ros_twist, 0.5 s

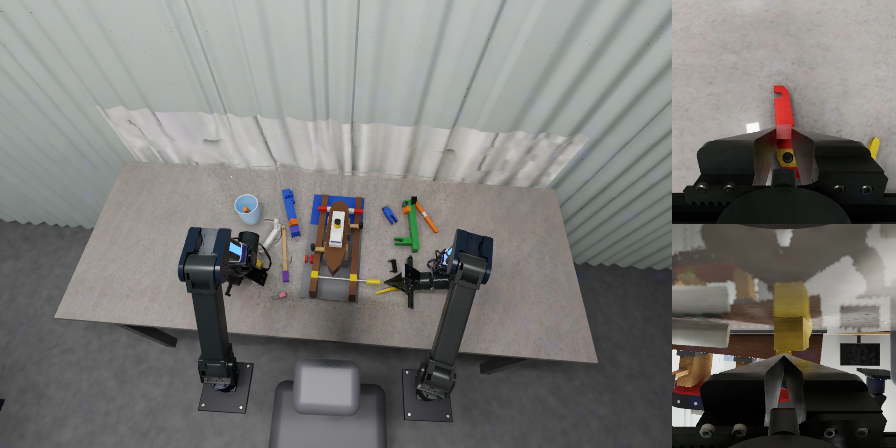R 319 -179 34, 4 94 -35, -100 4 0, 0. L 328 345 31, 9 48 -87, 98 -19 0, 14. Camera -82 -27 1173, 47 2 -88, 4 -100 0

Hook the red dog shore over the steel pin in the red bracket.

right_twist: {linear: {x: 0.000, y: 0.000, z: 0.000}, angular: {x: 0.00, y: 0.00, z: 0.00}}
right_gripper: {position: 0.000}
left_twist: {linear: {x: 0.001, y: -0.001, z: -0.001}, angular: {x: 0.00, y: 0.00, z: 0.00}}
left_gripper: {position: 0.000}
